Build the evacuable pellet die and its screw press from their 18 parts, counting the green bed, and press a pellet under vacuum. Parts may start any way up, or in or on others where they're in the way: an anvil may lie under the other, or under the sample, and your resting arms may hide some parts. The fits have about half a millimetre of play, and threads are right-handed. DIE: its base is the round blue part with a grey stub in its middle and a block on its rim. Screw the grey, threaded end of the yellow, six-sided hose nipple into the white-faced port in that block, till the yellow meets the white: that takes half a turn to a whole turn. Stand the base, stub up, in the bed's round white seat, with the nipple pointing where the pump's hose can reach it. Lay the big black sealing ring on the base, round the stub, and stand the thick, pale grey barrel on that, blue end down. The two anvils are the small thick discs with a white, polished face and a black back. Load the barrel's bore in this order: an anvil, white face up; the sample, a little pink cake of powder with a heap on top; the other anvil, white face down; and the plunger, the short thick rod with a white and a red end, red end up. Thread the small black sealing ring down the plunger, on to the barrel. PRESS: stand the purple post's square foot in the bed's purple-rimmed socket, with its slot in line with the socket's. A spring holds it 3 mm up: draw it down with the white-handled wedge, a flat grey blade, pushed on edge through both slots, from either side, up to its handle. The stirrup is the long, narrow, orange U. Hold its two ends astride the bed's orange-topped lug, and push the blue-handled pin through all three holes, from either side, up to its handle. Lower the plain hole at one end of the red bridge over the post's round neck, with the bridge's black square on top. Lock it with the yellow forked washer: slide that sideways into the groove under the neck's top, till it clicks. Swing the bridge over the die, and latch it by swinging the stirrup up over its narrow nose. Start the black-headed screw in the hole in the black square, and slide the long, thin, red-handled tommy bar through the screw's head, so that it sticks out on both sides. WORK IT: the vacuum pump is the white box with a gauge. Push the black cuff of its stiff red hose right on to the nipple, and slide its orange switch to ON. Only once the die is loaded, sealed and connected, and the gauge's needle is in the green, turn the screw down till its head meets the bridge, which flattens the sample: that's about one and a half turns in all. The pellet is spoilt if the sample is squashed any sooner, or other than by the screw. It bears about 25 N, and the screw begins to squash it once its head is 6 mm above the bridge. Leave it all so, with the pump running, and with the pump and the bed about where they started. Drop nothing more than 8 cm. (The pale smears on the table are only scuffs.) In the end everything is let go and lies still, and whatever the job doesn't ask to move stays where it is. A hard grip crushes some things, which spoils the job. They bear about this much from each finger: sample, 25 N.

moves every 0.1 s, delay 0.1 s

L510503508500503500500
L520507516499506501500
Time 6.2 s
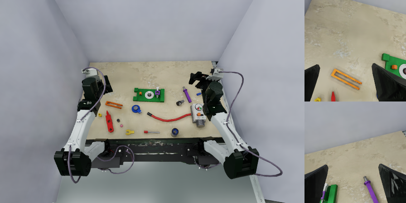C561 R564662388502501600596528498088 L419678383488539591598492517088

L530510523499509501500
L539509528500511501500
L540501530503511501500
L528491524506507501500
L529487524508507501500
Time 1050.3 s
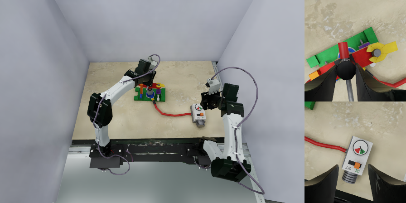C561 R573687355476569568594500534049 L493697403539570559584499446048

L500501498
L500502496
L500503495
L500503495
L500503495
L500503495
L499503495
L499503495
L500503495
L500503495
L500503495
L500503495
L497491490499499500500
L493479486500499499500
L484463484500499498500
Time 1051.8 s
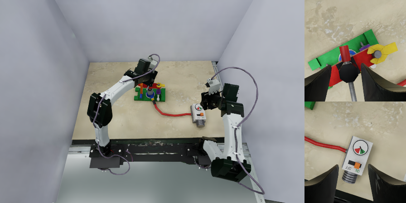C561 R573687355476569568594500534049 L493697403540570560584499445050

L476446484501498496500
L468443489500498493500
L461446498499497491500
L458454502497497491500
L471468499497498493500
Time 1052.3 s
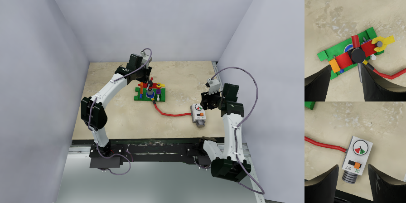C561 R573687355476569568594500534049 L481683403541568561586493449050

L473479494496500493500
L471484491496500491500
L464485491496500489500
L467486492497500491500
L467489490497500491500
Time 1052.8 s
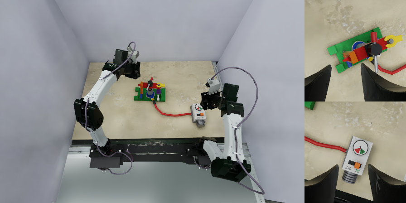C561 R573687355476569568594500534049 L466680405544567560588482455050

L470491487497501490500
L467493483497501488500
L473490486498501490500
L471487486500501489500
L473487485502501488500
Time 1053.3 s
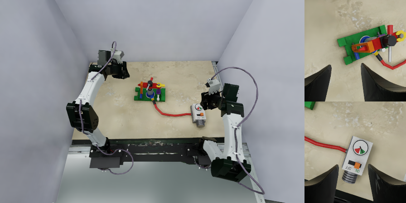C561 R573687355476569568594500534049 L451681404548565560588471462050

L470491480501501486500
L476489484502501489500
L479496488504501489500
L483506490505502490500
L482517487504503489500
